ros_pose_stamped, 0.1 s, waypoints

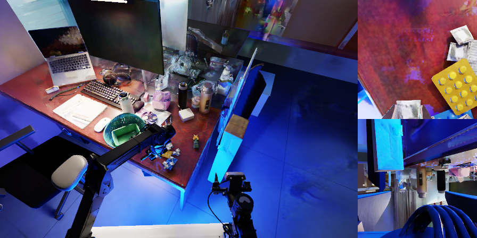R 238 -301 88, 96 1 -27, 0 100 4, 88. L 364 27 59, 16 14 -98, 59 -81 -2, 19. Camera -58 -69 839, 65 -3 -76, -3 -100 1
right_pose: {position: {x: 0.2382, y: -0.3013, z: 0.0881}, orientation: {x: 0.012, y: 0.796, z: 0.014, w: 0.605}}
right_gripper: {position: 0.0878}
left_pose: {position: {x: 0.3638, y: 0.0273, z: 0.0589}, orientation: {x: -0.946, y: -0.307, z: -0.097, w: 0.041}}
left_gripper: {position: 0.0188}

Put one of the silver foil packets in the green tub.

left_pose: {position: {x: 0.3834, y: 0.0586, z: 0.1251}, orientation: {x: -0.958, y: -0.260, z: -0.110, w: 0.039}}
left_gripper: {position: 0.0125}
